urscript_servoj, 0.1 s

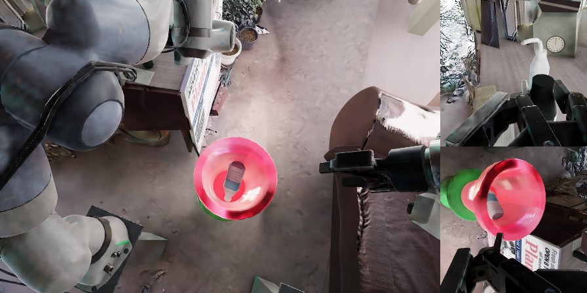R joints 26 -40 -24 -149 25 109 -9, 325 -190 541, -10 62 -78, -11 77 63, 88. L joints -17 30 6 -102 68 94 47, 619 465 436, -1 97 -26, 100 1 1, 34. Camera 124 -16 1041, 34 13 -93, 35 -94 0
servoj([0.4531, -0.7035, -0.4151, -2.5983, 0.4393, 1.8942, -0.1593]) # right
rq_move(1) # right
servoj([-0.2881, 0.5233, 0.1106, -1.7869, 1.1938, 1.6436, 0.8205]) # left
rq_move(156) # left

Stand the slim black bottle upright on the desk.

servoj([-0.2947, 0.5539, 0.1151, -1.7663, 1.2367, 1.6470, 0.7815]) # left
rq_move(255) # left
